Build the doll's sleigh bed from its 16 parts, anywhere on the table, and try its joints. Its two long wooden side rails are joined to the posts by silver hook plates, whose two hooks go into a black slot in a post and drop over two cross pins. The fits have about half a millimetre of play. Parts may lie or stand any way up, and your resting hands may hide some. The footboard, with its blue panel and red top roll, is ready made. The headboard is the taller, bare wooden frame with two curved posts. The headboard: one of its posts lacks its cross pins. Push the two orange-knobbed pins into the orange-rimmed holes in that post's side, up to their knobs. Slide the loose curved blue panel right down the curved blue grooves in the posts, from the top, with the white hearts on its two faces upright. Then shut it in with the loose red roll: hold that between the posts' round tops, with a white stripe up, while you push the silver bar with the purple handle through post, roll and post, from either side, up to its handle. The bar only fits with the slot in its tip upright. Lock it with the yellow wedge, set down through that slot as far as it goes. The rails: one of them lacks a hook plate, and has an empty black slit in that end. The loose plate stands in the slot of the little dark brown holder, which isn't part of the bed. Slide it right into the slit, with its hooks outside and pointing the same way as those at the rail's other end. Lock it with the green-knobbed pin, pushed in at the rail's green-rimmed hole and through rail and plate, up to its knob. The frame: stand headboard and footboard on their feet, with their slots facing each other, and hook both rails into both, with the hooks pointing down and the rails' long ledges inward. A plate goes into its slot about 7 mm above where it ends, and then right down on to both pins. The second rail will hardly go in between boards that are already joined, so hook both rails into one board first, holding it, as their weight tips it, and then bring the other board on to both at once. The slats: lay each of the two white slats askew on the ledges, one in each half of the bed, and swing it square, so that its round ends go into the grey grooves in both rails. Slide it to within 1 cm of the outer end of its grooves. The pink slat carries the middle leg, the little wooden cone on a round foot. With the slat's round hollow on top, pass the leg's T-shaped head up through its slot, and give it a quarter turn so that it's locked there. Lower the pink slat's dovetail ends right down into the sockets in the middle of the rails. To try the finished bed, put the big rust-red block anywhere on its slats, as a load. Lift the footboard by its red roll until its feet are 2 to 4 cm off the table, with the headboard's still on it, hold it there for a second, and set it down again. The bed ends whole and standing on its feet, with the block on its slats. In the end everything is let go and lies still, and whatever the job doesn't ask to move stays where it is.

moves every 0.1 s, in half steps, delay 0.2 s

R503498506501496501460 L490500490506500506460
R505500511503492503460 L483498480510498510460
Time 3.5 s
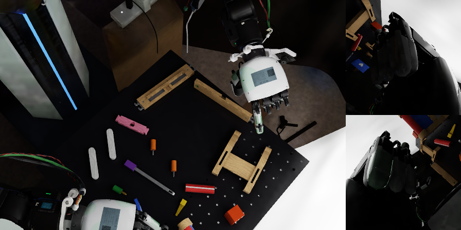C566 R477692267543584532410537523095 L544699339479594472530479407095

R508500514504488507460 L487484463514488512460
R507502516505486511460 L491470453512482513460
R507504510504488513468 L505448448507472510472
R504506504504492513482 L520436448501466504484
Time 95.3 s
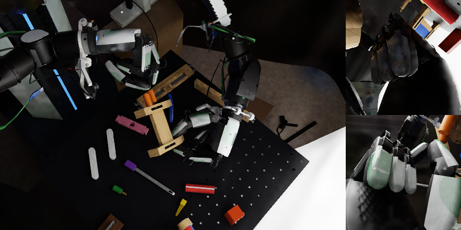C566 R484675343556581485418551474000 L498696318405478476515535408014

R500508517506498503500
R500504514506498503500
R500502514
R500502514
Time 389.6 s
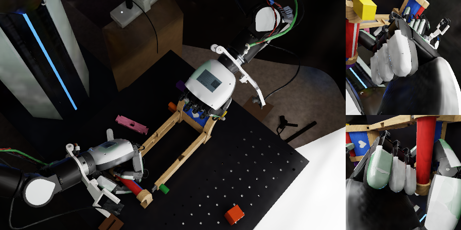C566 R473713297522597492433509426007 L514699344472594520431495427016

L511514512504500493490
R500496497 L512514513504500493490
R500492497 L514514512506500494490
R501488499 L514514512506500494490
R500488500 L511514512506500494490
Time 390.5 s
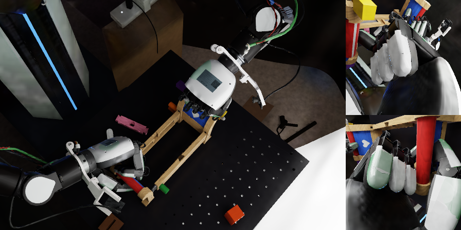C566 R474711298523597492433510426007 L514699344472594520431495427016

L514514512506500494490
L511514512506500494490
L510514510504500493490
L511514512504500493490
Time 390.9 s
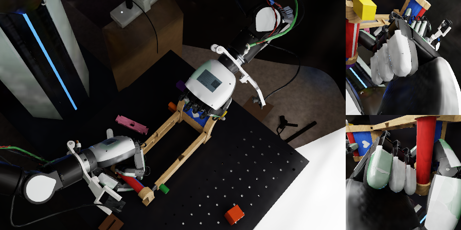C566 R474711298523597492433509427007 L514699344472594520431495427016

L514514512504500493490
L514514512506500494490
L514514512506500494490
L511514512506500494490
L511514512504500493490
L510514510504500493490
L511514512504500493490
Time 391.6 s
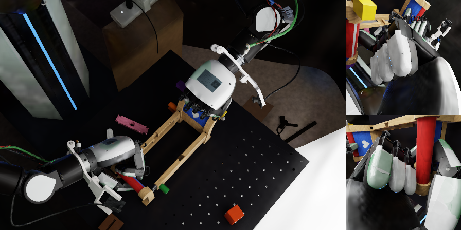C566 R474711298523597492433509427007 L514699344471594521431495427016

L514514512504500493490
L514514512506500494490
R501500499 L514514512506500494490
R503500497 L511514512506500494490
R504500496 L508514512504500493490
R503498497 L510514510504500493490
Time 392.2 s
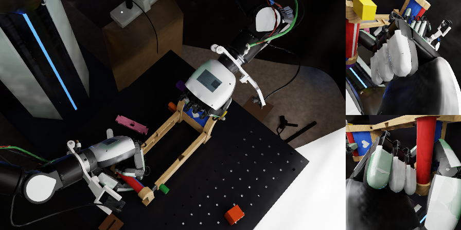C566 R474711298522597492433509426007 L514699344471594521431495427016

R503498497 L514514512504500493490
L514514512506500494490
L512514513506500494490
L511514512506502494490
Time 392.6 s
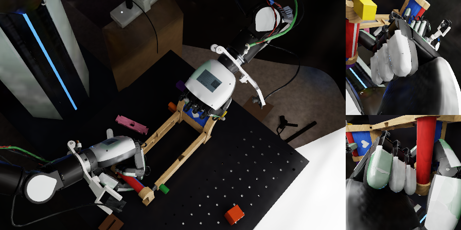C566 R475712298522597492433509426007 L514699344472594520431495427016

L511514512506502494490
L511514512504500493490
L510514510504500493490
L511514512504500493490
L514514512504500493490
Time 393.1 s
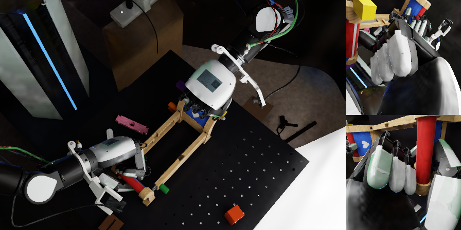C566 R475711298523597491433509426007 L514699344471594521431495428016

L514514512504500493490
L514514512506500494490
R500502500 L514514512506500494490
R501504501 L511514512504500493490
R504502504 L510514510504500493490
R506500506 L511514512504500493490
